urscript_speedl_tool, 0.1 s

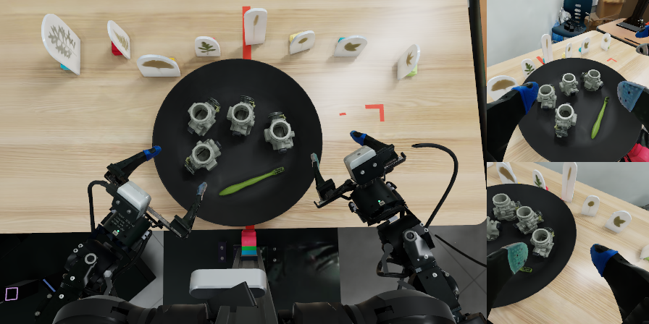R 156 651 106, -41 46 79, 86 -9 49, 72. L -113 611 62, 60 22 77, 79 -3 -61, 93. Camera 850, -1 99 12, 100 1 0

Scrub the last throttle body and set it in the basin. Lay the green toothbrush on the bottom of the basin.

halt
